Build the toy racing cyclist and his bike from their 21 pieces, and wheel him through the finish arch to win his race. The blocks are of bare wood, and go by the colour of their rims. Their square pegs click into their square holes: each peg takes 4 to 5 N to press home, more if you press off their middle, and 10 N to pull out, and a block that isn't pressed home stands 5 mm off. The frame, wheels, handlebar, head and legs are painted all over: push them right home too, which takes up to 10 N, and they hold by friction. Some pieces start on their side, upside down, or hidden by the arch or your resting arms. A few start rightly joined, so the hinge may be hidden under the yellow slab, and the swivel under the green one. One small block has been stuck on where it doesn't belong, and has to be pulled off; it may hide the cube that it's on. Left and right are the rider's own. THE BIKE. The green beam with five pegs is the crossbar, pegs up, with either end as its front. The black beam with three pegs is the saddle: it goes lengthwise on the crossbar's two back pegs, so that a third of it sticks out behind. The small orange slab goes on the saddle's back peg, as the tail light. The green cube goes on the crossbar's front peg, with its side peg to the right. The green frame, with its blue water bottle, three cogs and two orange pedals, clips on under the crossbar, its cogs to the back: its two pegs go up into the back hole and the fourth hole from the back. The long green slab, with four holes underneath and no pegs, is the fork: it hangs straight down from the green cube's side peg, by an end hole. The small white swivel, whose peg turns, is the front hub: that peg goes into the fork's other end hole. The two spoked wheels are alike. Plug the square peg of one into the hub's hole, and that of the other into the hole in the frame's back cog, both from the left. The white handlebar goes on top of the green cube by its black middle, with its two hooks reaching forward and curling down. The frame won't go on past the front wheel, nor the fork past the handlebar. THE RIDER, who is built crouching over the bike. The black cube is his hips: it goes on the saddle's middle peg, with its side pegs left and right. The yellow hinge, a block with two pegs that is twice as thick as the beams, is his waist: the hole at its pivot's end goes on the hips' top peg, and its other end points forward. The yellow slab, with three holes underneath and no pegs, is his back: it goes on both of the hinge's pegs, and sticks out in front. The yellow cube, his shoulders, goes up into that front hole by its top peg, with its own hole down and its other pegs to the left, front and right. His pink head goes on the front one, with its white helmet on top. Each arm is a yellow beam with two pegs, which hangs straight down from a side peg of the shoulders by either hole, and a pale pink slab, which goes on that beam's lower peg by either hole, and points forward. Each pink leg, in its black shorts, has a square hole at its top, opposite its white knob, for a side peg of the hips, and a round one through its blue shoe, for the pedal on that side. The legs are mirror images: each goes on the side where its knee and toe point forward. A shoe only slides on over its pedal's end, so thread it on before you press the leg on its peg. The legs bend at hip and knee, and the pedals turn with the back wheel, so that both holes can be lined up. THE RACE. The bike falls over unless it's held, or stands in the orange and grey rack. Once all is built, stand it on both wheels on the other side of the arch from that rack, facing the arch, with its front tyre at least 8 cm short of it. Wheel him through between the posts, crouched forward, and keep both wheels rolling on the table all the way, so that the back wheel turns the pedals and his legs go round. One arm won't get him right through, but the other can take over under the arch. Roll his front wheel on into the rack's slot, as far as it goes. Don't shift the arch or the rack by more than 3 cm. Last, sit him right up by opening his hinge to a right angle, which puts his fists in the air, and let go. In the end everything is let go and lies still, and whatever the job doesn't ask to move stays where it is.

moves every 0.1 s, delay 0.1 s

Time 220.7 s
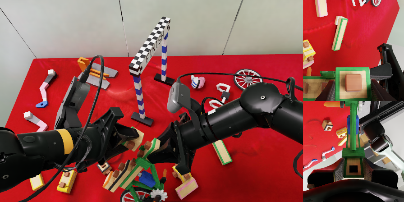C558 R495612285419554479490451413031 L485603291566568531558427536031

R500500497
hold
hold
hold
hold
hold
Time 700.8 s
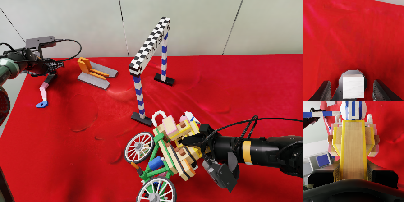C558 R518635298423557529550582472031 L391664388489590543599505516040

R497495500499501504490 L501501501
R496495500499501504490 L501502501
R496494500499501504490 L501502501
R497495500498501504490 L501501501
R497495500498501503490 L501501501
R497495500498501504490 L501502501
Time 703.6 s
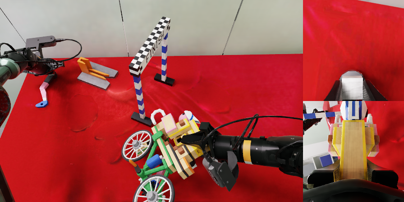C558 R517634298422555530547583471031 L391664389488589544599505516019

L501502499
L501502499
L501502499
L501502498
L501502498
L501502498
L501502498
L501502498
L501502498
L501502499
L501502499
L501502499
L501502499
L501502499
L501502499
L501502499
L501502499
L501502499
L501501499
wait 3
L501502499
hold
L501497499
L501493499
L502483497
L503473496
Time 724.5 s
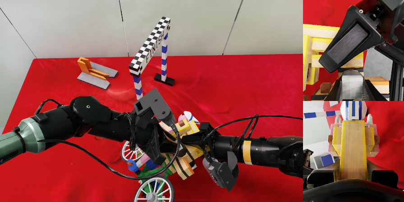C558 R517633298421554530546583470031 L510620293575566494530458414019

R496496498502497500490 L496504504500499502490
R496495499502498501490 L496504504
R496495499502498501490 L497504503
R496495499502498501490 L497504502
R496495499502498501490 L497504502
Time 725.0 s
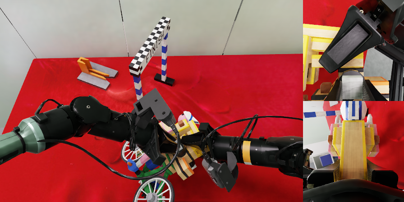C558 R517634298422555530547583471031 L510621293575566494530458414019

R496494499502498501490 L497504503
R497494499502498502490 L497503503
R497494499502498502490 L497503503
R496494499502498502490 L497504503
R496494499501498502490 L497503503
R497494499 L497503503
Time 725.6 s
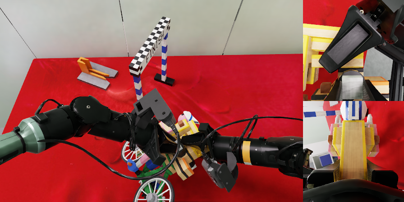C558 R517634298422555530548583472031 L510621293575566494530458414019

R497494499 L497503503
R496494499 L497503503
R496494499 L497503503
R497494499 L498503503
R497494499 L498503502
R497495499 L498503502
R496494499 L498503502
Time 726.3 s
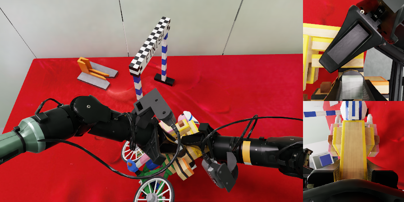C558 R517633297422555530547583472031 L510621293574566494531458415019

R496494499 L498503501
R497494500 L498503501
R497495499 L498503501
R497495499 L498503501
R496494499 L498503501
R496494499 L498503501
R497495499 L498502501
R497495499 L498502501
R497496499 L499502501500500500523
R498497499501499501490 L500501500500500500523
R498497499 L500501500500500500517
R499498500 L502497498
R499498500 L502496497
R499498500 L502496497
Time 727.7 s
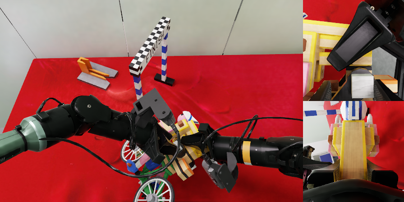C558 R517633297421554529547584473031 L509622294573568495532459414040

R498498500 L499493498
R499498500 L496490498
R499498500 L489484499
R499498500 L482478501499499498500
L479481505499496500500
R499499500 L478485508498492502500
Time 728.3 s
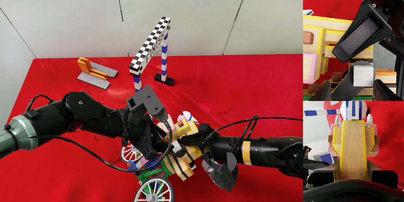C558 R516633297421554529547584473031 L504620295573569496533459415040

R500500500 L478498514496485505500
R500500500500500500490 L476508520495479508500
R498498500498503501490 L470516530495470509512
R497496500497505502490 L465518539496463509512
R494491499494511504490 L461514544498459505506
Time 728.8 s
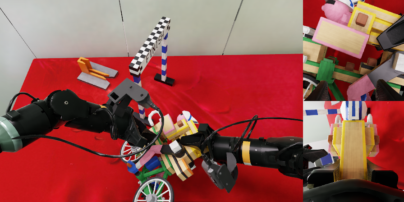C558 R516632297421553530546584473031 L491625305561579512564461434051

R492487498491515507490 L460510546500457502500
R492485494487518510490 L461503545502458497500
R493483492485520512490 L462497544505459493500
R496484489483519512490 L467491541506460487500
R498486487481518512490 L471486540508461483500
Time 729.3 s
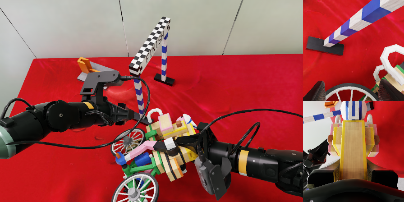C558 R512626293422549539528583452031 L473630324543579544590461481051

R500490483480516511490 L479487543508463477500
R501493479479514511490 L484488545510464474500
R504495482479513509490 L490492546511468472500
R506495486480514507490 L493495545512471470500
R509490501484517504490 L502493538512478466500
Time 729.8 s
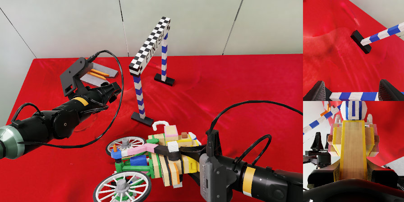C558 R512623285423550541508570429031 L465629340536561571577438515051

R512484515488520501490 L509490532514485466500
R513478523490522501490 L517488522513493464500
R514476525491524501490 L521486514512498464500
R514479519489522501490 L521486506509501468500
R515482514488520501490 L519487501506503472500
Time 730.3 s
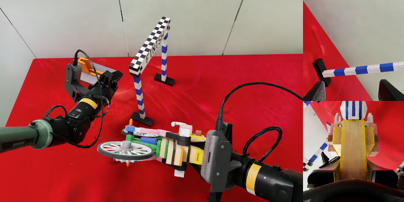C558 R517619289436559550483553417031 L468629351543531585538409515051

R514486505485518501490 L513489499504503481500
R513490498483516500490 L509491498503503487500
R511490490482514500490 L505492498503501493500
R510491485481512500490 L502493499502500496500
R509491480480510499490 L501494499
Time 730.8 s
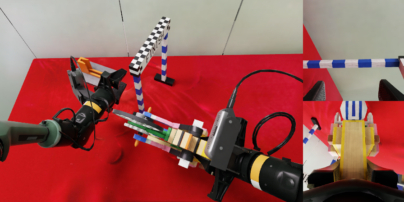C558 R522616288449572547462530412031 L472628352551518584518402510051

R508491476479509499490 L500494499
R507492478480509500490 L500494499
R506493482481511501490 L500495499
R506494491483514502490 L501494499
R505495499484517503490 L501494499
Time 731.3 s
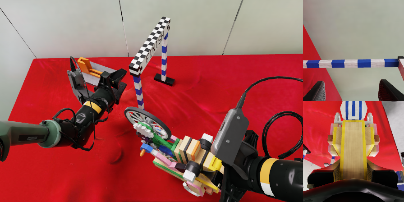C558 R525614278453584528449501414031 L472628351551518584517402510051

R504497504485518504490 L501494500
R503498506485519504490 L501494500
R503498505491513501490 L501494500
R502498505496507499490 L501494499
R502499505 L500494500
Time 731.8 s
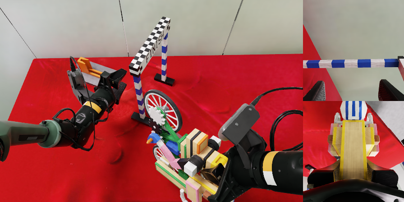C558 R525613277453586521432480430031 L472628351551518584517402510051

R502499505 L499494500
R502499505 L500494500
R502499505 L500495500
R502499505 L500494500
R502499506 L500494500
R502499505 L500495500
R502499505 L499495500
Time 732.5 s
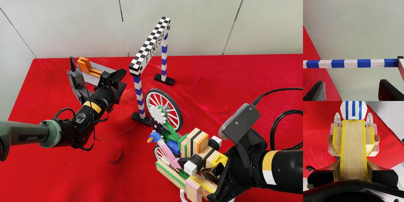C558 R525613277454586521431480431031 L472628351551518584517402510051

R501499504 L499494500
R501499504 L500495500
R501499504 L500495500
R502499505 L500495500
R502500505 L500495500
R502500504 L500495500
R502500503 L499495500
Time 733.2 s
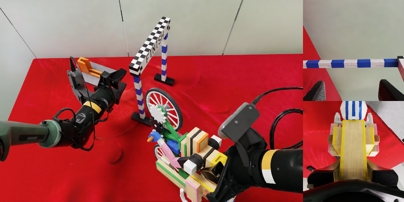C558 R525613277454587521430480431031 L472628351551517584517402510051

R502500503 L500495500
R502500503 L500495500
R502500503 L500496500
R501500503 L500496500
R501500503 L500496500
R501500502 L500496500
R501499502 L500496500
R501499502 L500496500
R501499502 L500497500
R501499502496505501490 L500497500
R501498502490512504490 L500497500
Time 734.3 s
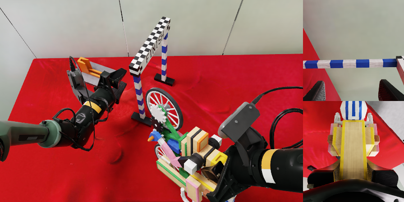C558 R526613278455587521430480431031 L472627352551517585517402510051

R500498502486517506490 L500497500
R498498500483519507490 L500497500
R498497499482519507490 L500497500
R497496499482519507490 L500498500
R497495499482519508490
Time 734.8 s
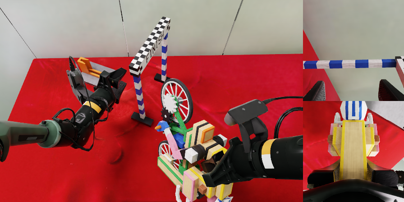C558 R526612279454587516418465454031 L472627352550517585516402509051

R496494500482519508490
R496493500482519508490
R495493500482519509490
R495493501482519509490
R495492501482519509490
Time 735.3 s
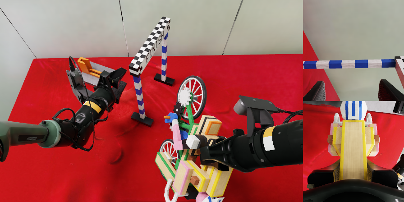C558 R525609281448585510415449488031 L472627352550516585516402509051

R496494506482519508490
R498496509483519507490
R500500515483520506490
R502502517483520505490
R504504519484521505490
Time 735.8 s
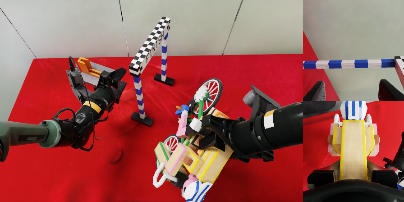C558 R525608288444582509422444528031 L472627352550516585516402509051

R505504520484521505490
R507504520484521506490
R507503520484521507490
R508503519484521507490
R509503519484521507490
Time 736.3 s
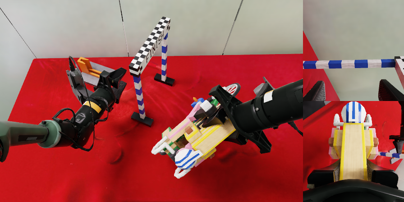C558 R528610299443581512437448557031 L472627352550516585516402509051

R511504519484520508490
R511504519484520509490
R512503518484520509490
R513503517484521510490
R514503517484521510490
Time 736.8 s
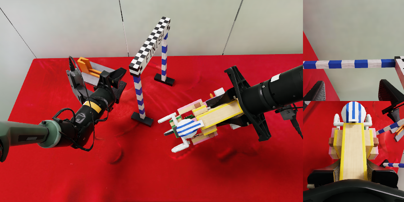C558 R535612310442580516463456582031 L472627352550516585516402509051

R515503516484521511490
R516503515484520511490
R516503515485520512490
R517503514485520512490
R518502514485520513490
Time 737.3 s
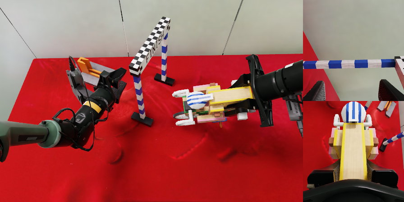C558 R546615322441577524499470595031 L472627352550516585516402509051

R519502513486520514490
R520502513486520514490
R519502511487519514490
R519501510488518514490
R514502505490514513490
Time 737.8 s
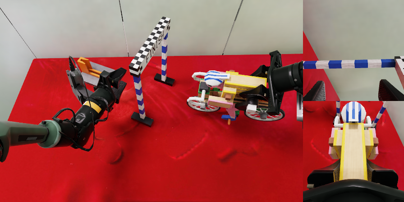C558 R557617331441574531529484594031 L472627352550516585516402509051

R509502501492510512490
R503505495494505510490
R499508492495502509490
R495508490496500508490
R493507490496499507490
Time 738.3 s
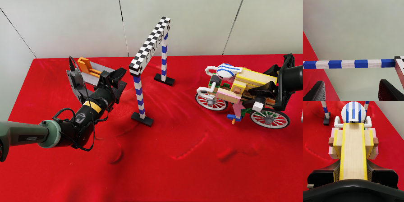C558 R564621334441573535543492590031 L472627352550516585516402509051

R491503492497498506490
R490500492497498506490
R490499492498498506490
R490498492498498506490
R490498492498499506490
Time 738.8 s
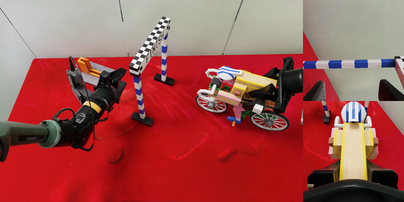C558 R565622333440573534542492590031 L472627352550516585516402509051

R489498492497499507490
R489498492497499507490
R489498491497498506490
R489498491497498506490
R489498491497498506490
R489498491497498506490
R490498491497499506490
R489498491497498506490
R490498492497498506490
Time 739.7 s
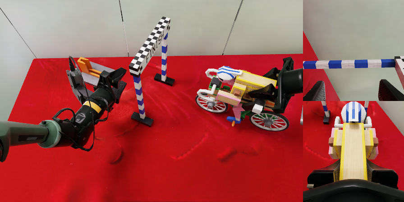C558 R565623333440572534543493590031 L472627352550516585516402509051

R491497492498498505490
R491497493498498505490
R491498493498498505490
R491498493498498505490
R491498492498498505490
R492498492498498505490
R492498492497498505490
R492497493497498505490
R491497493497498505490
R492497493498498505490
R492497493498498505490
R492497493498499505490
R495499495499499503490
R499502497500500502490
R498503495500500505490
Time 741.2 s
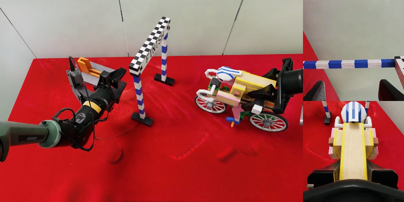C558 R565623333440572534543493590031 L472627352550516585516402509051

R496504493500499507490
R493503492499498509490
R491502492499498508490
R491501492499498507490
R491500492498498506490
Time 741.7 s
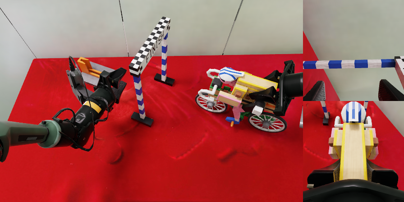C558 R566624333437569536544493590031 L472627352550516585516402509051

R491499493498498506490
R492499493497498505490
R492499493497498505490
R491499493498498505490
R491499493498498505490
R492498493498498505490
R492498493498498505490
R492499493498498505490
R491498493498498505490
R492498493498498505490
R492498493497498505490
R492498493497498505490
R491498493498498505490
R491498493498498505490
R492498493498498505490
R492498493498498505490
R492498493498498505490
R492498493498498505490
R491498493498498505490
R492499493497498504490
